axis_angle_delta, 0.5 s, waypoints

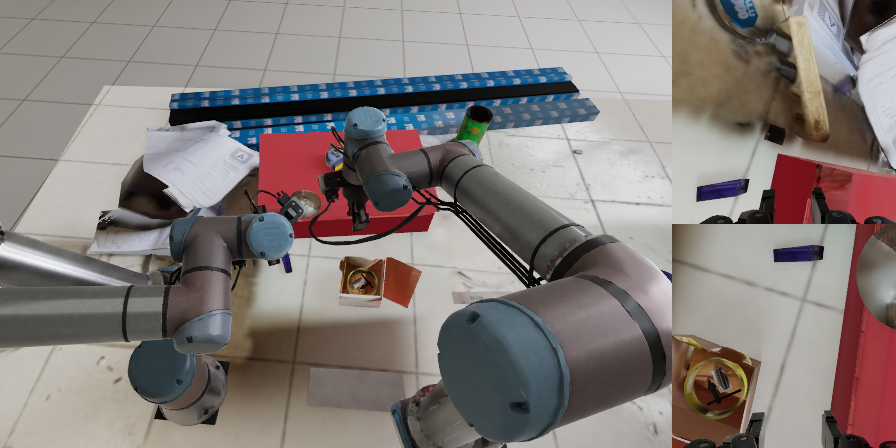R 395 -21 178, 0 0 -100, 96 29 1, 42. L 325 190 183, 52 24 -82, 75 33 58, 28. Camera -153 -9 939, 57 4 -82, 9 -100 2

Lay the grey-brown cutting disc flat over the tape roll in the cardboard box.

right position: 17.4 4.0 6.6; rotation: 0.01 0.00 -1.00 43.2; gripper: 8.6
left position: 2.2 -6.1 -1.7; rotation: 0.40 -0.91 0.01 26.6
